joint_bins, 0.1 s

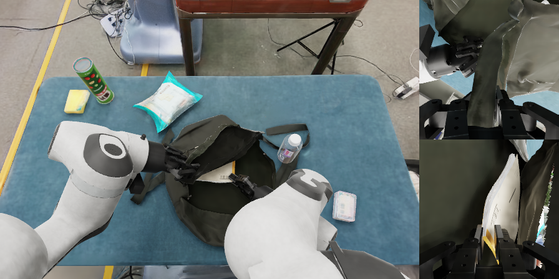R joints 72 29 -55 -161 147 109 69, 413 -91 54, 61 62 -50, 36 34 87, 12. L joints -10 -8 -1 -149 -68 129 -133, 415 35 220, 4 -74 -68, 80 43 -42, 12. Camera 207 -12 867, 40 0 -92, -3 -100 -1

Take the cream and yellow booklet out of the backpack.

127 127 129 128 127 129 128 0 128 128 128 128 128 128 128 1
